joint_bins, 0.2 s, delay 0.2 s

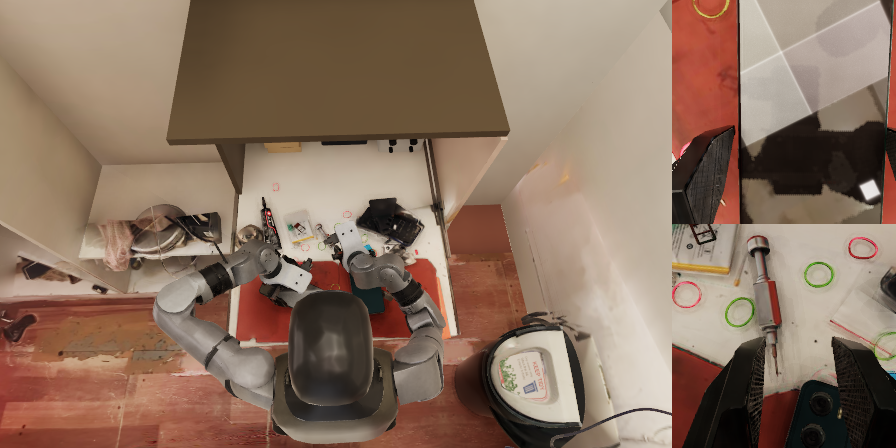R joints -43 -22 20 -15 84 69 -60, 327 -33 66, 67 25 -70, 37 -93 2, 31. L joints -87 70 -89 -17 -29 16 -62, 215 90 60, -20 -34 -92, -89 46 2, 73. Camera -47 6 990, 42 -2 -90, -4 -100 1

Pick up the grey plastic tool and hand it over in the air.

118 128 134 142 120 128 145 93 128 127 128 126 129 129 130 186
